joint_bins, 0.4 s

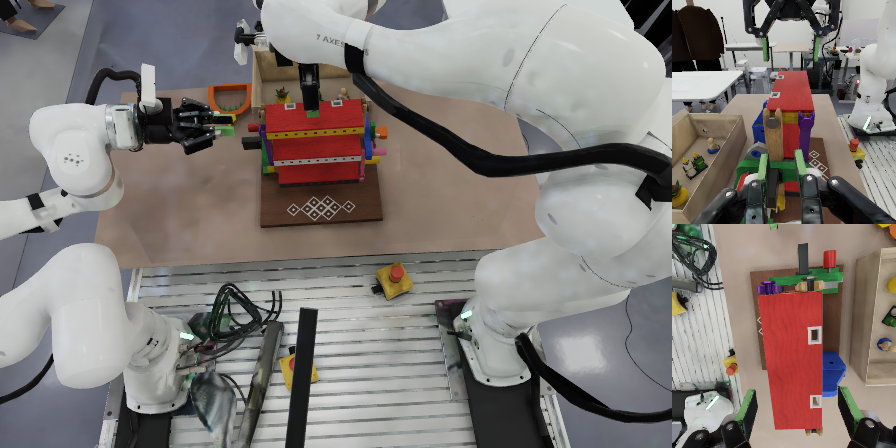R joints -2 -6 47 -99 4 96 -44, 368 -5 340, 1 -1 -100, 100 1 1, 83. L joints -74 -79 71 -166 -2 158 75, 370 177 272, 13 -97 -23, -99 -14 5, 26. Camera -193 -21 939, 43 -2 -90, -7 -100 -1

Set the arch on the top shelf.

122 102 108 121 143 114 101 255 148 148 83 140 119 126 80 80
